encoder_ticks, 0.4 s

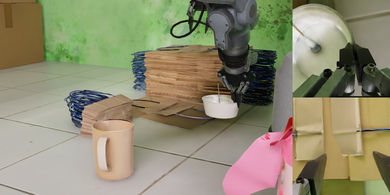R joints 13 57 -78 31 29 24 -72, 583 -322 227, -8 33 -94, 97 26 0, 58. L joints 29 -47 74 -102 -23 29 -5, 219 2 67, 18 -48 -86, -98 -9 -16, 3. Camera -311 948 341, 65 -72 -23, -74 -67 0
2194,2697,1163,2405,2377,2325,1230,58,2373,1516,2886,882,1787,2374,1991,3

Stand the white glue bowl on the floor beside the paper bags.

2194,2697,1163,2405,2377,2325,1230,59,2402,1407,2866,916,1764,2444,1955,0
